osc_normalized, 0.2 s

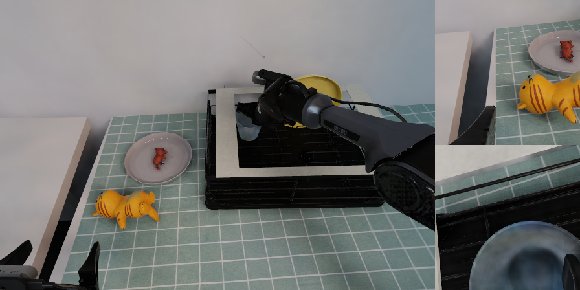R 539 -68 97, 59 3 -80, -21 -96 -19, 9. L 177 307 159, 95 5 -31, 0 -99 -13, 100. Camera 19 34 577, 67 3 -74, 0 -100 -4

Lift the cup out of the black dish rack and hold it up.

[-0.008, -0.032, 0.045, 0.003, 0.004, -0.002, 0.96, 0.024, -0.005, 0.034, -0.037, 0.038, 0.003, -0.91]
